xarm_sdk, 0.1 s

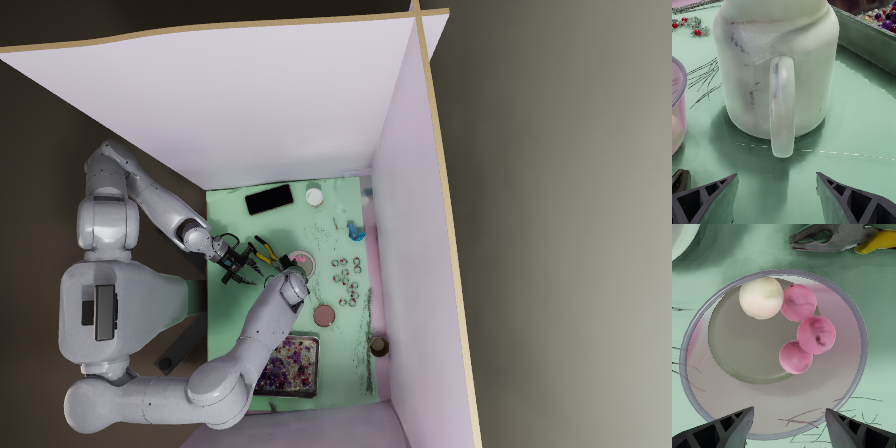R 407 81 103, 5 30 -95, -47 85 24, 31. L 260 54 60, 65 -55 -53, -65 -76 0, 35. Camera 536 47 1418, 0 13 -99, 100 -5 -1
right.set_servo_cartesian([406.8, 81.3, 103.0, 165.6, 10.7, -153.8])
right.set_gripper_position(320)
left.set_servo_cartesian([260.4, 53.6, 60.0, -179.6, -58.1, -40.5])
left.set_gripper_position(362)

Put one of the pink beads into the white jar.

right.set_servo_cartesian([406.2, 84.5, 95.2, 164.4, 9.6, -158.2])
right.set_gripper_position(328)
left.set_servo_cartesian([259.2, 51.4, 61.1, -179.9, -58.3, -40.4])
left.set_gripper_position(371)
